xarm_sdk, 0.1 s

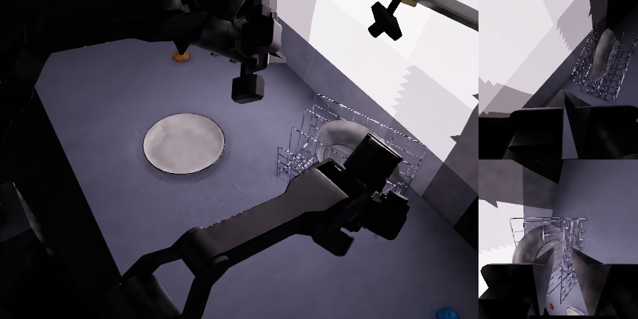R 588 -165 128, 67 24 -71, -67 -24 -71, 26. L 587 95 249, 80 -16 -58, -51 -68 -53, 0. Camera 159 -441 791, 34 54 -77, 84 -54 0
right.set_servo_cartesian([588.5, -164.6, 127.6, -135.0, -0.1, -70.4])
right.set_gripper_position(259)
left.set_servo_cartesian([586.7, 94.5, 249.5, -137.3, -38.5, -66.9])
left.set_gripper_position(0)

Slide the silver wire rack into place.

right.set_servo_cartesian([587.5, -163.9, 126.0, -134.9, -0.1, -70.3])
right.set_gripper_position(264)
left.set_servo_cartesian([586.8, 94.4, 249.5, -137.3, -38.6, -67.0])
